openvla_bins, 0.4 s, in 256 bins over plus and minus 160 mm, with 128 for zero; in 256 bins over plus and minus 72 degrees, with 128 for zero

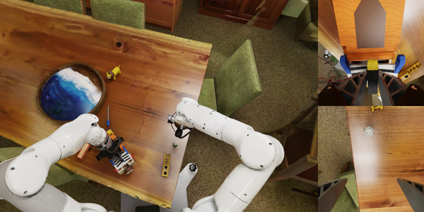R 112 102 1173, 0 27 96, -94 -32 9, 78. L -199 246 1103, 23 54 81, 77 -61 18, 14. Camera 1285, -1 -41 -91

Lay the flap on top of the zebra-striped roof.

128 128 128 128 128 128 241 129 129 131 125 124 130 0
